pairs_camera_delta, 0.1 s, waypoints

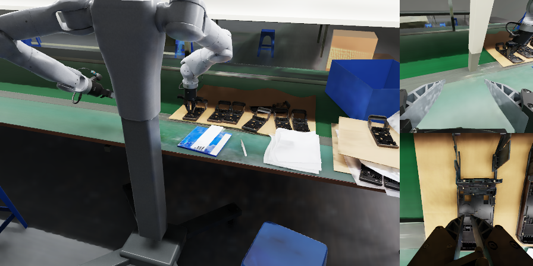R -51 -113 1588, 0 86 51, 95 16 -28, 12. L -451 -185 1465, 43 16 89, 85 26 -46, 83. Camera 723, 0 -86 -50

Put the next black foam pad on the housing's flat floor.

R: position x=+2 y=+0 z=+0 rotation rx=-0.5 ry=+0.4 rz=+0.2 grip=+4
